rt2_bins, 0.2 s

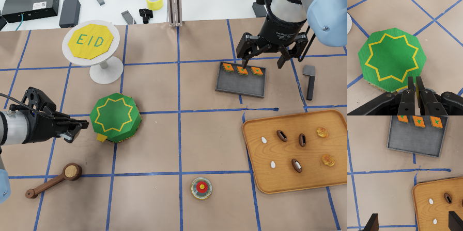R 539 -230 296, -4 3 -100, -3 -100 -3, 87. L 431 278 195, 36 -46 -81, -67 -73 12, 5. Camera 180 -19 796, 41 4 -91, -2 -100 -5

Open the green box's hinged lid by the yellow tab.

0 128 128 128 128 128 128 1 121 139 93 117 109 107 254
